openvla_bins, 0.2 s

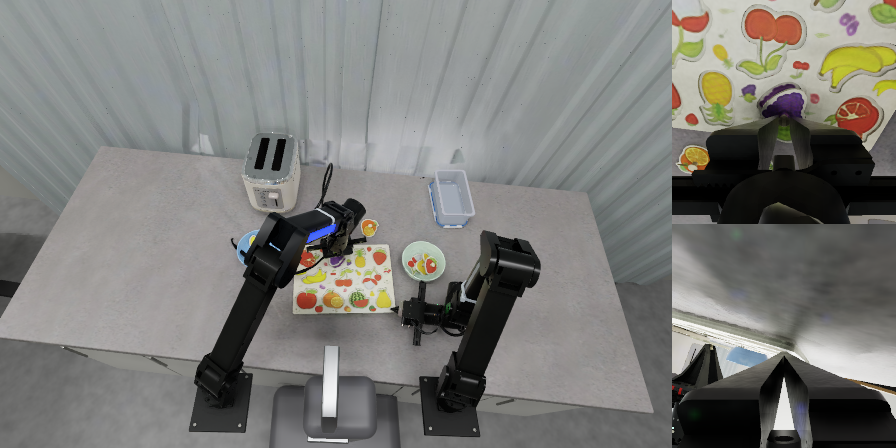R 167 243 1048, -80 2 60, -16 95 -25, 0. L 0 92 1117, -4 43 90, -98 15 -11, 11. Camera 1037, 2 -52 -86

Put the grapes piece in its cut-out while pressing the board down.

128 128 128 128 128 128 0 129 132 130 128 128 128 0
